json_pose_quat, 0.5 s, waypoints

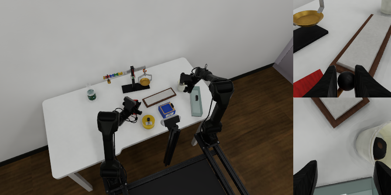R 352 -348 110, 31 13 -94, 80 -57 18, 54. L 379 2 89, 51 -80 -31, -84 -54 0, 17. Camera -316 243 1181, 53 -23 -81, -40 -92 0
{"right": {"position": [0.352, -0.348, 0.110], "rotation": [0.014, 0.869, 0.465, 0.171], "gripper": 0.054}, "left": {"position": [0.379, 0.002, 0.089], "rotation": [0.282, 0.708, -0.390, 0.517], "gripper": 0.017}}

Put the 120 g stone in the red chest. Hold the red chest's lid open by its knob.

{"right": {"position": [0.293, -0.395, 0.120], "rotation": [-0.027, 0.856, 0.506, 0.106]}, "left": {"position": [0.375, -0.001, 0.079], "rotation": [0.281, 0.708, -0.390, 0.517], "gripper": 0.012}}
